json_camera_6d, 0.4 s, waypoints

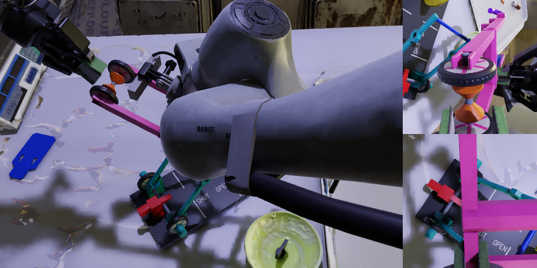R -36 15 738, -30 41 86, 37 -78 50, 12. L -192 -115 743, 79 54 29, 50 -29 -82, 36. Camera 846, -9 -62 -78
{"right": {"position": [-0.036, 0.015, 0.738], "rotation": [-0.881, -0.467, -0.080, 0.369, -0.782, 0.502], "gripper": 0.012}, "left": {"position": [-0.192, -0.115, 0.743], "rotation": [0.361, -0.787, 0.500, 0.497, -0.291, -0.818], "gripper": 0.036}}

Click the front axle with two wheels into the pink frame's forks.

{"right": {"position": [-0.036, 0.015, 0.738], "rotation": [-0.881, -0.467, -0.078, 0.370, -0.781, 0.503], "gripper": 0.000}, "left": {"position": [-0.198, -0.118, 0.744], "rotation": [0.372, -0.782, 0.500, 0.502, -0.284, -0.817], "gripper": 0.036}}
